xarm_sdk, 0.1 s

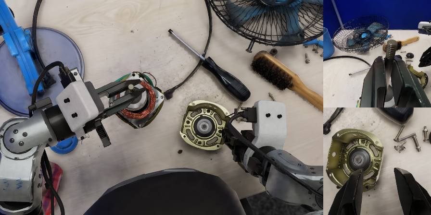R 157 -145 58, 54 12 -83, -29 -90 -31, 34. L 247 8 201, 23 -96 -18, -97 -21 -10, 8. Camera 113 5 709, 19 -5 -98, -25 -97 0
right.set_servo_cartesian([157.3, -145.4, 57.6, -159.4, -27.1, -27.4])
right.set_gripper_position(348)
left.set_servo_cartesian([247.5, 8.0, 200.9, -150.6, -78.3, -106.6])
left.set_gripper_position(80)

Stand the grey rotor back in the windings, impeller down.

right.set_servo_cartesian([151.5, -141.2, 56.5, -159.6, -25.7, -27.8])
right.set_gripper_position(342)
left.set_servo_cartesian([247.6, 8.1, 200.9, -150.5, -78.3, -106.7])
left.set_gripper_position(0)
